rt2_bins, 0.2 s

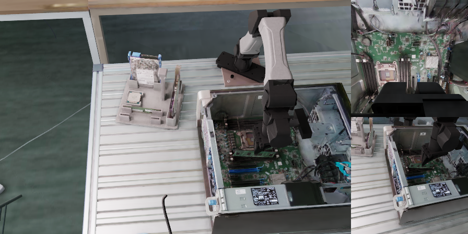R 362 202 86, -3 13 -99, 82 57 5, 0. Camera 1035 308 1119, -51 -30 -80, -50 86 0

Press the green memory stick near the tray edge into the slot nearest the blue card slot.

0 127 128 128 128 128 128 255
